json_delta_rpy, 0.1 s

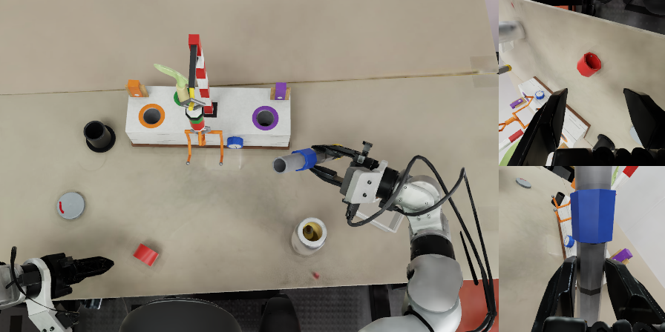R 333 -156 143, 41 89 -19, 81 -27 52, 26. L 156 192 96, 24 -58 -78, -17 76 -62, 56. Camera 79 -54 924, 29 0 -96, 1 -100 0

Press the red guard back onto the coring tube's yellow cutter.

{"right": {"grip": 0.00}, "left": {"position": {"x": 0.4, "y": -2.7, "z": -2.1}, "rotation": {"roll": 2.9, "pitch": -0.6, "yaw": -2.8}, "grip": 0.67}}
